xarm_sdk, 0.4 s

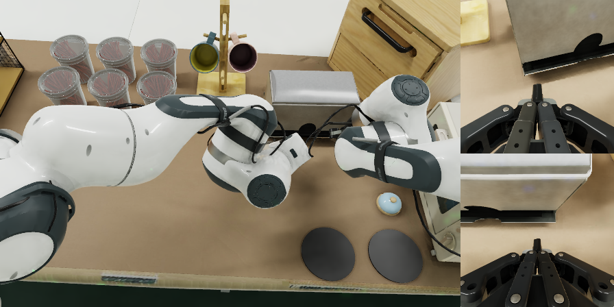R 547 -320 70, 30 1 -95, 4 -100 0, 0. L 525 -122 78, 74 -16 -65, -21 -98 -1, 0. Camera 2 6 857, 53 -1 -85, 3 -100 4
right.set_servo_cartesian([546.5, -319.8, 69.5, -179.9, -17.6, 2.3])
right.set_gripper_position(4)
left.set_servo_cartesian([524.6, -122.4, 77.7, -179.0, -49.5, -13.2])
left.set_gripper_position(1)

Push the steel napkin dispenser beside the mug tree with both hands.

right.set_servo_cartesian([546.7, -319.8, 69.4, -179.9, -17.6, 2.3])
right.set_gripper_position(0)
left.set_servo_cartesian([533.0, -134.5, 75.6, -179.8, -51.8, -12.6])
left.set_gripper_position(0)
